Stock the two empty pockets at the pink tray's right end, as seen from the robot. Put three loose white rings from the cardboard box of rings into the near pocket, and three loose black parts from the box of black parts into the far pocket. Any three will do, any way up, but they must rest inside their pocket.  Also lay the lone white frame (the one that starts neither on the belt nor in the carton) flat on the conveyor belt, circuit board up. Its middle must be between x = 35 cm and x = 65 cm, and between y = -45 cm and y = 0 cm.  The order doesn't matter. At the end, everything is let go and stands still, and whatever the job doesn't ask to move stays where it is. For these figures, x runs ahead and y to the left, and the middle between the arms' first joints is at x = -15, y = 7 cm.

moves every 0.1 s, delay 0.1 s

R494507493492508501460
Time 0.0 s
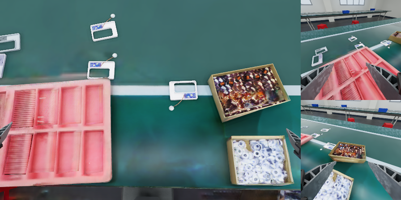C572 R599660288471559576593498537082e595594170 L403659291535556575591500458083e392578180

R489514485485517503460
R482516481482520504463
R482517479481521504483
R481516480481520504493
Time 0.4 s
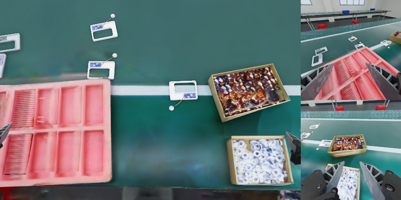C572 R596667282486573566599508512036e592594167 L403659291535556575591500458083e392578180

R481515482482520504500
R480515484482520504500
R480514485482520504500e507522513
R480513487483520504500e521508523
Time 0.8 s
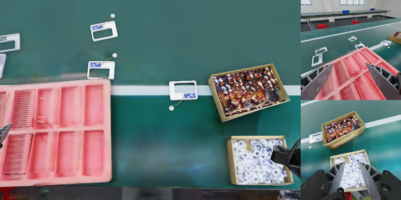C572 R590674274498588547597512482032e589602166 L403659291535556575591500458083e392578180

R481517481480520503500
R479518480479520503500
R480517481479519503500e535497546
R482516485482517503500e533492548
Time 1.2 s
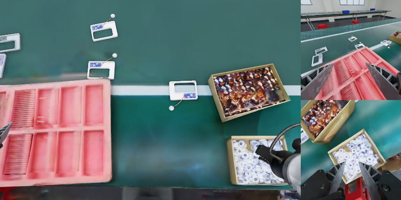C572 R581681266502598519583509445032e600604178 L403659291535556575591500458083e392578180

R486515486483516502500
R493509492490508501500
R499502501
Re502496503
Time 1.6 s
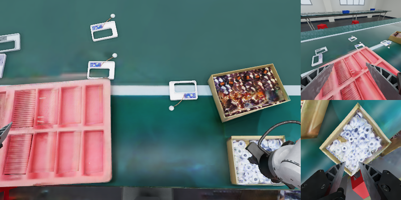C572 R576685261500600500571500430032e609603192 L403659291535556575591500458083e392578180

hold
hold
hold
hold
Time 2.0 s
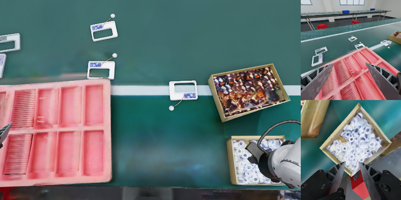C572 R576686261500600500572500430032e610602193 L403659291535556575591500458083e392578180

R499513500
R498527500
R499529499
R500523499e508492521
R501514500e506493515
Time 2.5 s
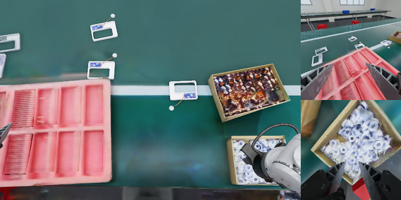C572 R576694261500600500571500430032e611602196 L403659291535556575591500458083e392578180

R501507498
R500503499500500500473
R500501501500500500473
R500500500500500500486
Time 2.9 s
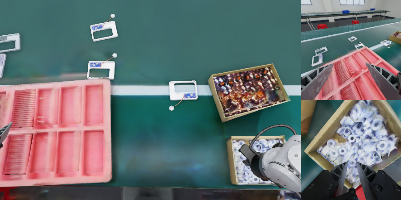C572 R576697261500600500571500430020e613600199 L403659291535556575591500458083e392578180

R500500500500500500486
R500500500500500500486
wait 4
R500484500500498500490
R500467500500497500490
R480467515501491500490
R461476528501486500490
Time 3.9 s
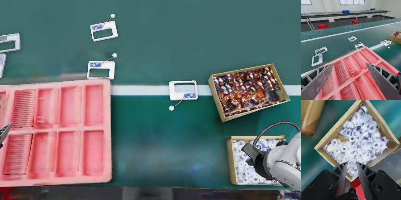C572 R575690262500600499574500433020e613598201 L403659291535556575591500458083e392578180

R448486532501478499490e513446621
R443494530502474498490e487428644
R437500520500474497490e460441641
R428503514500475497490e442467626
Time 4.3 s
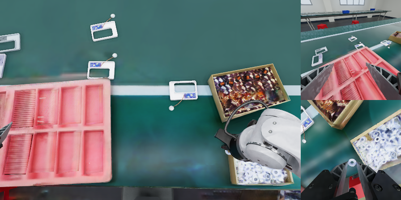C572 R558685272498600501585502447020e617585231 L403659291535556575591500458083e392578180

R421505507500477498490e434494603
R421506500499480499490
R426505498498485500490
R428504499499486500490e441529543
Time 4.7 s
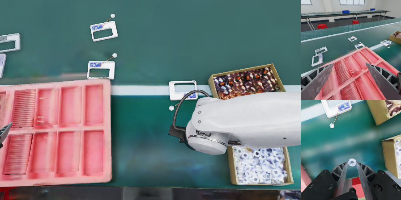C572 R527686278500600500597500474020e593580274 L403659291535556575591500458083e392578180

R428504499500486500490e442536533
R426505495499487501490
R426504495499485501490
R426503497500484500490e436530512
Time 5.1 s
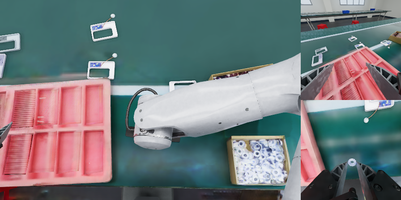C572 R499687280500600500600500492020e570590288 L403659291535556575591500458083e392578180

R427503497500484500490e438533504
R425504493498485501490
R428507495499485501490
R431509497500485501490
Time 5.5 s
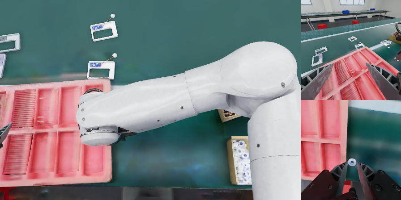C572 R471689282501600500599499514020e546600291 L403659291535556575591500458083e392578180

R456522496500491501490e460527486
R478533496500497501490e481533486
R495533493
R498524496
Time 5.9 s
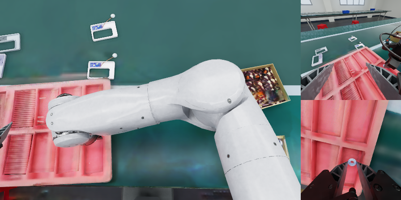C572 R456698282500600501597500524020e531608288 L403659291535556575591500458083e392578180

R500513498500500500514
R501506499500500499511
R500501499500499500509e501507498
Re501506498
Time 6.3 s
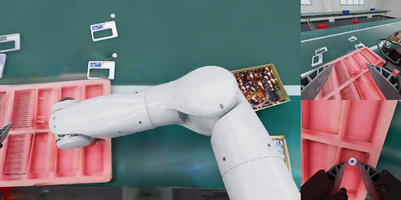C572 R456702282500600500597500524030e530611287 L403659291535556575591500458083e392578180

R500500498
hold
hold
hold
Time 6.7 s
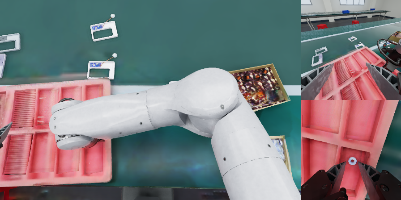C572 R456702281500600500597500525030e531611286 L403659291535556575591500458083e392578180

R499483500500501500500
R500467500
R515456502501504500500
R532455503501506500500
R553472504500506500500
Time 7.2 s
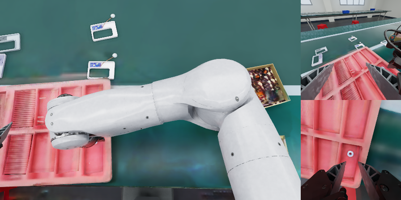C572 R458692280500600500597500522030e533608288 L403659291535556575591500458083e392578180

R566490505500506501500
R574499504500506500500
R574500503500506499500
R574500502500506499500e569481487
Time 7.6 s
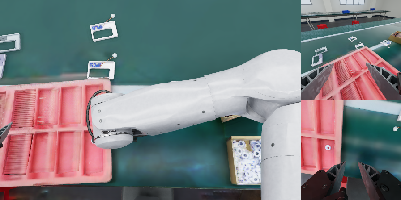C572 R481685279499600500599501515030e557602290 L403659291535556575591500458083e392578180

R574500502500507500500e570478479
R575499503501507499500
R575500501501507499500
R574500498500507500500
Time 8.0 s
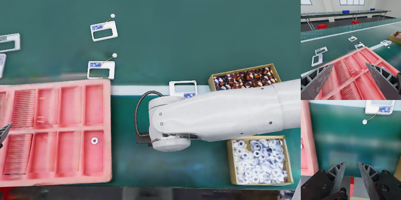C572 R513685278500600500600500507030e587594279 L403659291535556575591500458083e392578180

R574500496499507500500
R574500494500508500500
R573500491500508499500
R572501487500509500500
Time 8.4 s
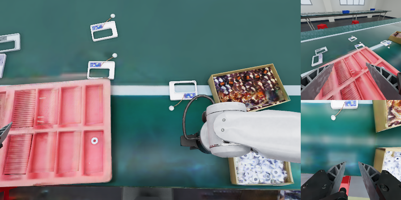C572 R538685276500600500600500502030e608590257 L403659291535556575591500458083e392578180

R572501487500509500500
R572502483499510500500
R571502481500510500500
R571503477500510500500
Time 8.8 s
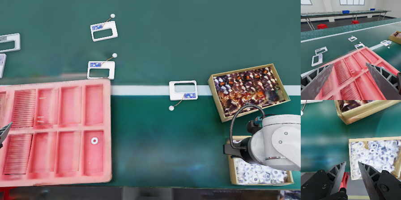C572 R569686269500600500600500494030e617588217 L403659291535556575591500458083e392578180

R570503475500510499500
R556503478500508499500
R542502481500507500500
R522500489500504500500e495490488
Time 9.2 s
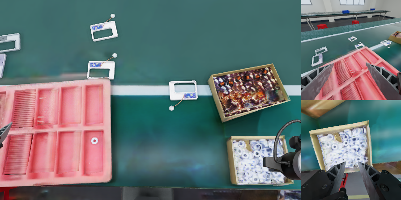C572 R590687260500600500599500485030e612588192 L403659291535556575591500458083e392578180

R510500496e500490500
R502501497
hold
hold
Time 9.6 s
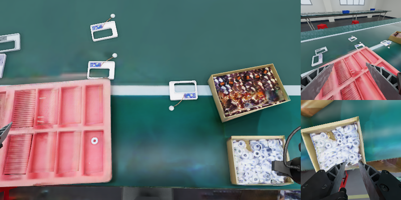C572 R595687258500600500598501482030e610586189 L403659291535556575591500458083e392578180

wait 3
R500510501
R500520501
R499522499
R499520499e508494522
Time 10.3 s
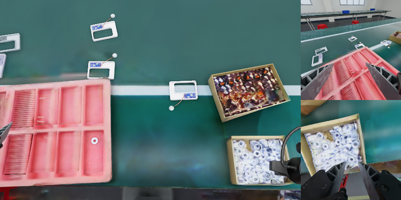C572 R596692258500600501598500482030e612586192 L403659291535556575591500458083e392578180

R499513500e506492519
R500508496
R500503498499500500475
R500501499499500500475
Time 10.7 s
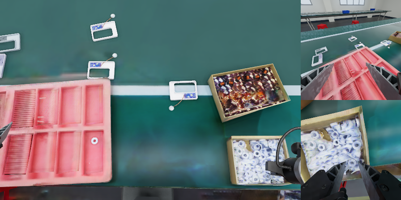C572 R596696258500600501598500482030e614584197 L403659291535556575591500458083e392578180

R500500499499500500486
R501500499500500500486
R501500499500500499486
hold
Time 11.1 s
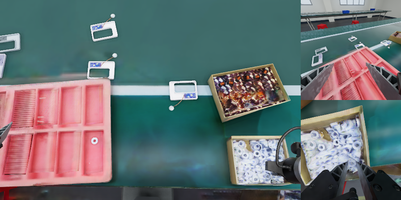C572 R596696258500600500598500482020e614584198 L403659291535556575591500458083e392578180

hold
hold
hold
R499484500
R499467500500498500490
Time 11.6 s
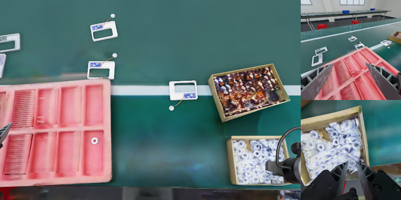C572 R596696258500600500598500482020e614584198 L403659291535556575591500458083e392578180

R477468512501496500490
R454478522502496500490e509499529
R436489529502492501490e515505556
R434498526500491500490
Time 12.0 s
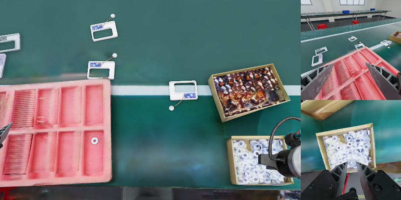C572 R587685262500600500599500484020e614583198 L403659291535556575591500458083e392578180

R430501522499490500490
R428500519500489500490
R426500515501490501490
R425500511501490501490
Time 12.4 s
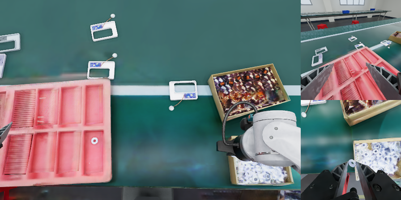C572 R558685272501600499600499495011e616590231 L403659291535556575591500458083e392578180

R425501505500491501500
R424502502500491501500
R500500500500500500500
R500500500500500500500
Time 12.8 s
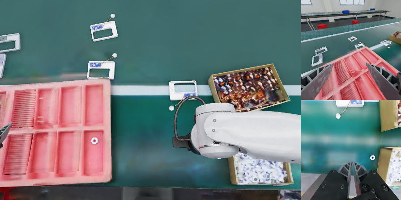C572 R533686275500600500600500503001e606597259 L403659291535556575591500458083e392578180

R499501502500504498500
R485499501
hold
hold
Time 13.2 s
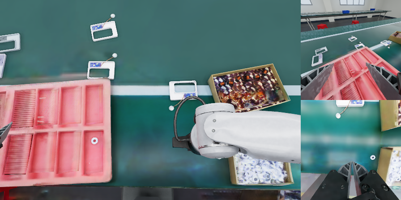C572 R533686275500600499600500503001e606597259 L403659291535556575591500458083e392578180

hold
R508503499502513499531
R515506498504526498531
R519508495504530497519
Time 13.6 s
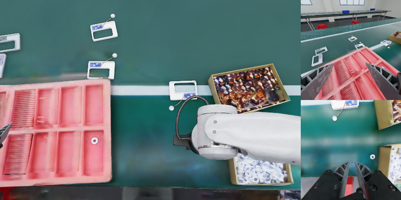C572 R535686276501600502599499489020e607597258 L403659291535556575591500458083e392578180

R519508494503529497500
R518509493503529497500
R519509494503530497500e503499495
R518508493503530497500e502499496
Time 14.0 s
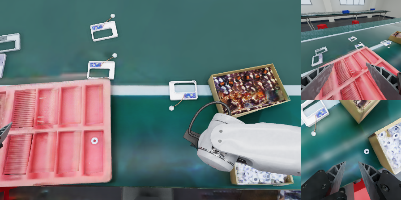C572 R542690274507600506585497447031e609599253 L403659291535556575591500458083e392578180

R518507497505529496500
R517508495504529497500
R518508494504530497500
R518508496504530497500
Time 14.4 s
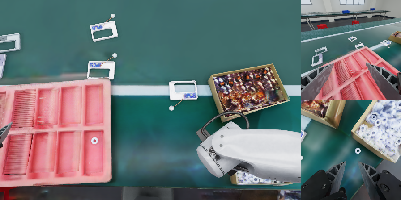C572 R549693272515599507554497416031e610600251 L403659291535556575591500458083e392578180

R517508495504529498500
R511505497502516499500
R509506489498510499500e504518478
R505504491498503499500
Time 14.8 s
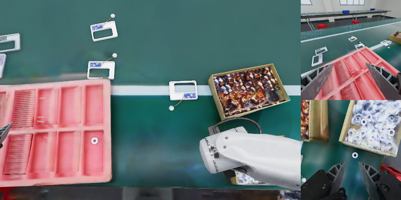C572 R553694273519598508528502404031e611606244 L403659291535556575591500458083e392578180

R500502497
hold
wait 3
R503512502
R506524503
